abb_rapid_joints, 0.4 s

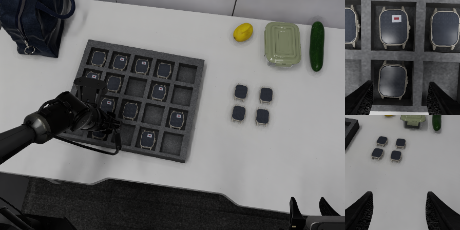R joints -4 7 -27 4 58 -6, 124 -294 244, 83 8 -55, 12 -99 3, 47. L joints -26 92 -49 9 36 -28, 291 188 89, 24 -2 -97, -8 -100 0, 49. Camera 16 -40 936, 35 5 -93, 13 -99 0
T_ROB_R: MoveAbsJ [-4.4,6.6,-26.8,3.6,58.5,-6.4], vmax, fine, tool0;
T_ROB_R: g_MoveTo 47.5;
T_ROB_L: MoveAbsJ [-26.3,92.0,-48.6,8.9,36.1,-28.2], vmax, fine, tool0;
T_ROB_L: g_MoveTo 49.0;

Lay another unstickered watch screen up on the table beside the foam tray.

T_ROB_R: MoveAbsJ [-4.2,4.3,-26.4,3.8,60.0,-6.8], vmax, fine, tool0;
T_ROB_R: g_MoveTo 48.0;
T_ROB_L: MoveAbsJ [-26.5,92.8,-48.1,9.0,35.7,-28.3], vmax, fine, tool0;
T_ROB_L: g_MoveTo 47.7;
